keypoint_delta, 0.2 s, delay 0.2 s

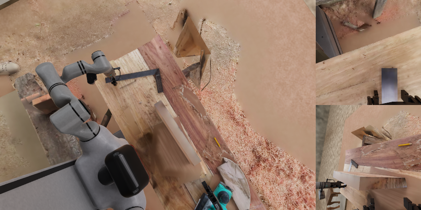R 218 1025 -245, -35 61 71, 42 78 -46, 64. L -249 1234 305, 0 100 1, -17 -1 98, 52. Camera 1247, 0 99 12, 100 0 0

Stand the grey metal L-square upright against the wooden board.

R500500500500500500500500500 L500500500508500457493499541
